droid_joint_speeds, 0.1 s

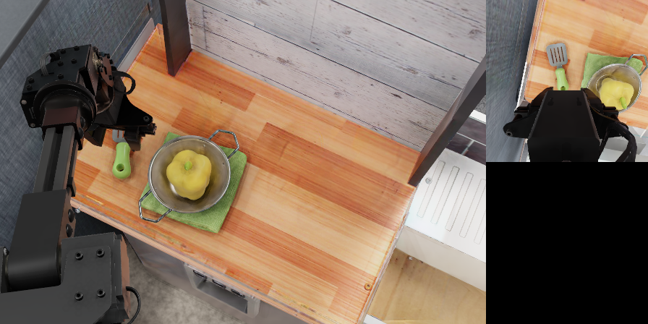R joints 35 12 21 -3 56 19, 258 170 85, 2 -4 -100, 30 -95 5, 35. Camera 64 -88 766, 32 16 -93, 46 -89 0

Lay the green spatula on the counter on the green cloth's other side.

[0.04, 0.31, 0.01, -0.23, -0.09, -0.11, 0.29]
